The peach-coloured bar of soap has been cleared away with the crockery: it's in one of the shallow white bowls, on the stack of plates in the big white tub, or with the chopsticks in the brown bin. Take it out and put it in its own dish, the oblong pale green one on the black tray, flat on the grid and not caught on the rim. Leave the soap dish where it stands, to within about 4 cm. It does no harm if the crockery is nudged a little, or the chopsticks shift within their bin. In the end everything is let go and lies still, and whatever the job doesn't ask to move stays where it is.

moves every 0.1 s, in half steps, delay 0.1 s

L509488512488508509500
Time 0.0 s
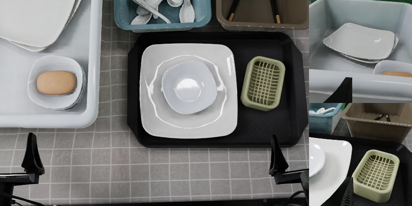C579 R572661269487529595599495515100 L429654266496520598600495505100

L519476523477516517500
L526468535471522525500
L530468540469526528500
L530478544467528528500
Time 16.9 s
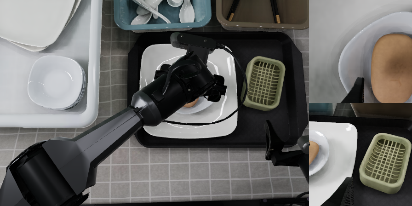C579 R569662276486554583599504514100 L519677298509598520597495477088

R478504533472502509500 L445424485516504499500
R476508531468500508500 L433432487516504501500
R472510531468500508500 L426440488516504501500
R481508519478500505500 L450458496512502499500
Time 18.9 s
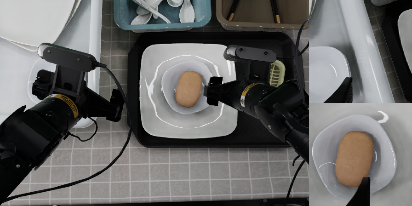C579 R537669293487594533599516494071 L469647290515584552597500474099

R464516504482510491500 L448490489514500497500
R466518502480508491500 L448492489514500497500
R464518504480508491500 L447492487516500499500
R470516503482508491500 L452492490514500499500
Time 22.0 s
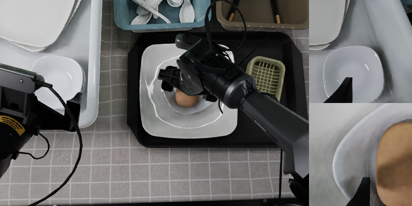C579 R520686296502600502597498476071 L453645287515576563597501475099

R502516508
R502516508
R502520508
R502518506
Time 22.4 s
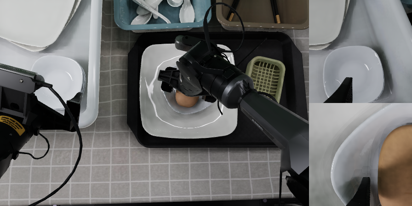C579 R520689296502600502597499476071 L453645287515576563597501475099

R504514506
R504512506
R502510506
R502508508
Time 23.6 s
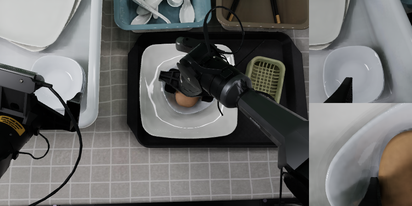C579 R520692296502600502597499476058 L453645287515576563597501475099

R500500504500500500495
R500500502500500500505
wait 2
R500470502
R500442502
R522412501502500502500
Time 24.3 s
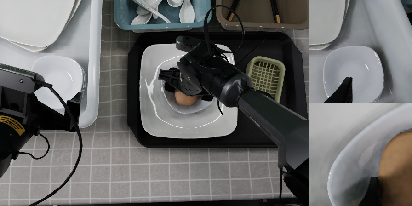C579 R520691297501600502597499476058 L453645287515576563597501475099

R544392498504498502500
R566406499
R576430500
R578452498502498500500
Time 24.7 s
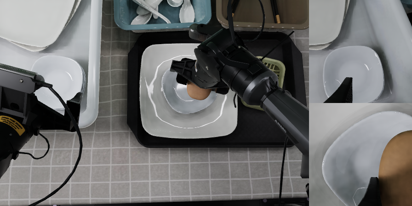C579 R527678299501600504597500476058 L453645287515576563597501475099

R582472494
R584482494
R582488494500498498500
R582496496
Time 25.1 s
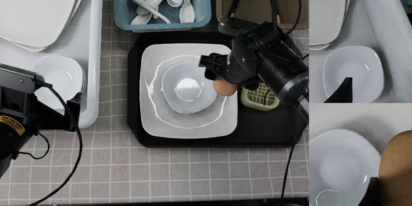C579 R542674300502600504597499475058 L453645287515576563597501475099

R580504498500498498500
R572506502
R548502502502498500500
R538504502502498500500
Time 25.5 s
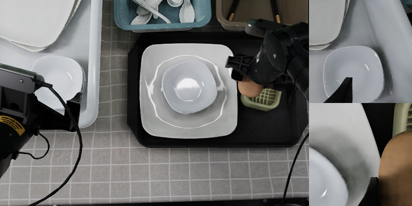C579 R555676300503600502597497475058 L453645287515576563597501475099

R532504500
R530506499502498498500
R526506499
R520504499
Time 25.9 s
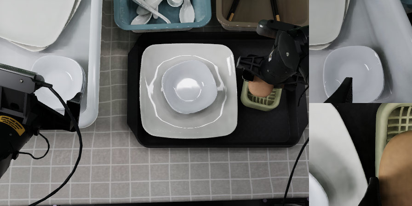C579 R561678300504600501597497475058 L453645287515576563597501475099

R518502499
R518502499
R516502499
R516504499500498498500
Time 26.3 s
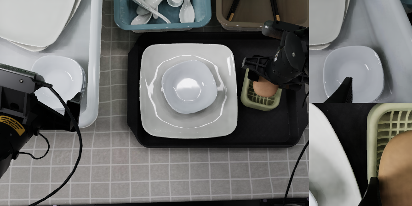C579 R564680301504600502597497475058 L453645287515576563597501475099

R514502499
R508500498
R504500498
hold
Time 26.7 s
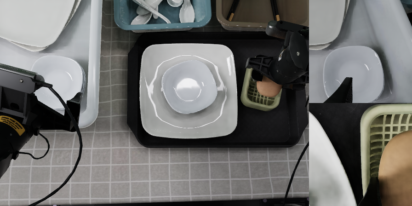C579 R566680301504600502597497475058 L453645287515576563597501475099

hold
R502498496
R502498496
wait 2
R500496500
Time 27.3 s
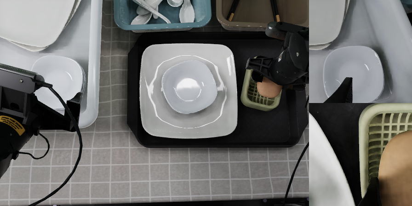C579 R566681300504600501597496476058 L453645287515576563597501475099

R498496500
R498496500
hold
hold
hold
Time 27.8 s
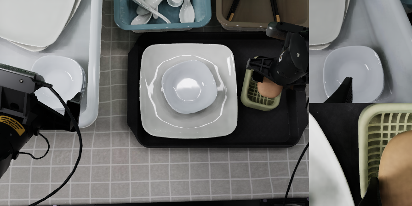C579 R566680300504600502597496476058 L453645287515576563597501475099

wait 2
R500512502
R500524504502498500500
R498530504
R498532502
R500524502
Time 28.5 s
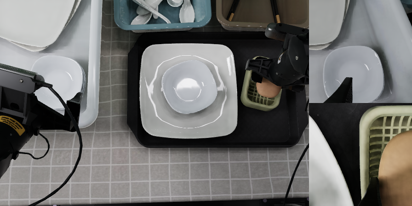C579 R566683301504600504597497476058 L453645287515576563597501475099

R500522500
R500524500
R500526500
R500528500
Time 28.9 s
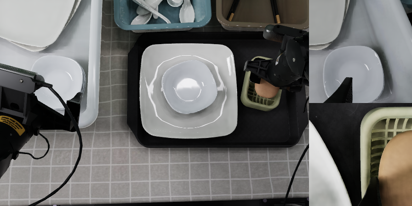C579 R566685301504600504597497476058 L453645287515576563597501475099

R500524498
R500518498
R500514498
R500512498
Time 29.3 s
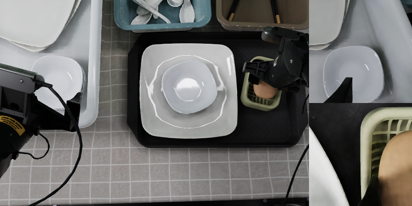C579 R566687301504600504597497476058 L453645287515576563597501475099

R500510498
R500510498
R500510498
R500508498
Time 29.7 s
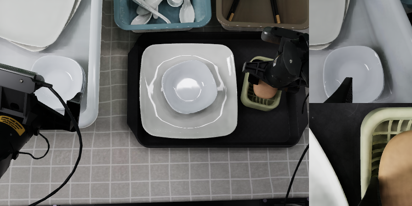C579 R566688301504600504597497477058 L453645287515576563597501475099

R500504500
hold
R500500500502500500514
R500500500502500500507
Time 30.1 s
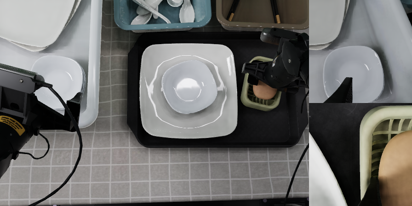C579 R566689301504600503597496477060 L453645287515576563597501475099

hold
hold
hold
hold
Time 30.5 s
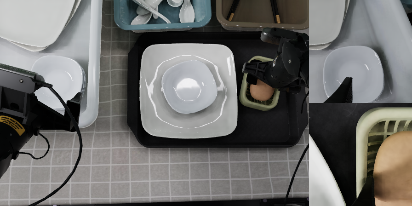C579 R566689301505600503597496477065 L453645287515576563597501475099

hold
R498478498
R498456498
R496422494504500500535
R494396490508500502535
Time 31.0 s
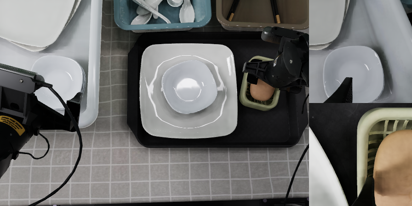C579 R566686301505600505597497477072 L453645287515576563597501475099

R493384486512500503520
R493382484512500503500
R497420488508500502500
R498456492
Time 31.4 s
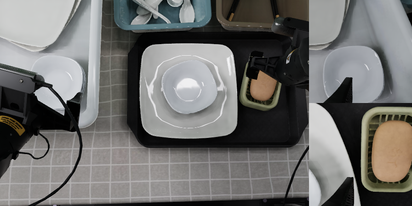C579 R565669300503599511598499478099 L453645287515576563597501475099

R500482496
R500488500
R500488500
R500488500
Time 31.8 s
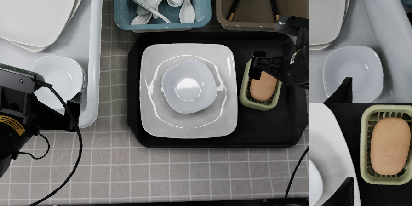C579 R565666299503599512598499478099 L453645287515576563597501475099

R500490500
R500492500
hold
hold
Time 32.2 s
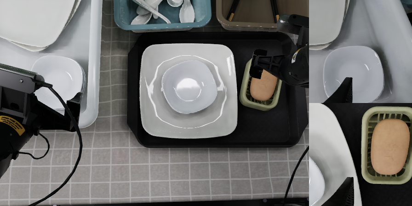C579 R565665299503599512598500478099 L453645287515576563597501475099

hold
hold
hold
hold
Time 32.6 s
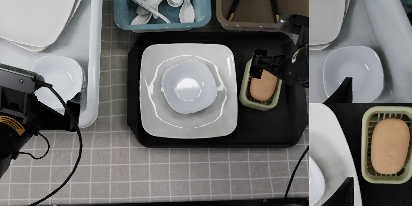C579 R565665299503599512598500478099 L453645287515576563597501475099

hold
hold
hold
hold
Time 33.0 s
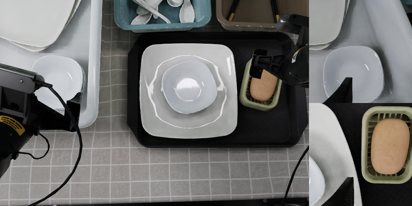C579 R565665299503599512598500478099 L453645287515576563597501475099

hold
hold
hold
hold
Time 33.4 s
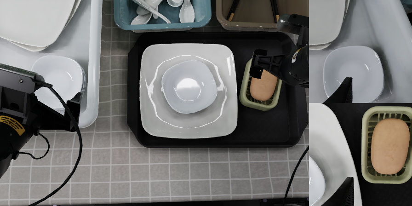C579 R565665299503599512598500478099 L453645287515576563597501475099

done
